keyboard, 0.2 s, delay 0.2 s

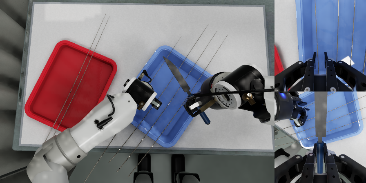R 150 599 69, -18 98 0, 82 15 55, 16. L 20 762 107, 10 98 15, 81 1 -59, 22. Camera 837, -1 99 15, 100 1 0

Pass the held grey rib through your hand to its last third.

R> x16 L> d2 f2 w4 k1 j1
